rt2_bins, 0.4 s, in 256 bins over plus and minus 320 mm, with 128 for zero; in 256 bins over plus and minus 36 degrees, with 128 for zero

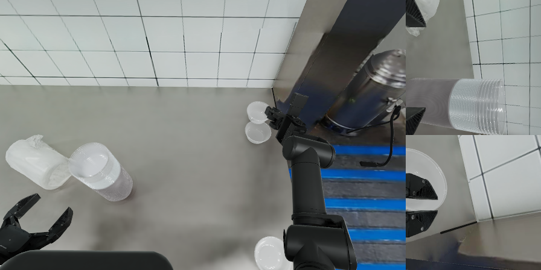R 738 -345 66, 85 11 -52, -1 -98 -22, 18. L 269 333 170, 94 -24 -25, -25 -97 -2, 108. Camera 138 -100 793, 52 5 -85, 9 -100 0

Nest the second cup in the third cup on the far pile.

0 117 129 136 128 127 128 212 128 128 128 128 128 128 0
